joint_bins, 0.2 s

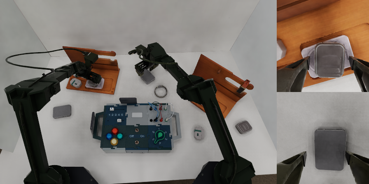R joints 25 60 -47 6 68 -14, 543 -42 43, 6 14 -99, 58 -81 -8, 68. L joints -1 38 4 -16 33 36, 504 245 48, 25 -13 -96, -47 -88 0, 65. Camera -3 -1 871, 46 0 -89, -3 -100 -2

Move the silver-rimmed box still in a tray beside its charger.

126 129 128 129 129 128 255 128 128 128 128 128 128 245
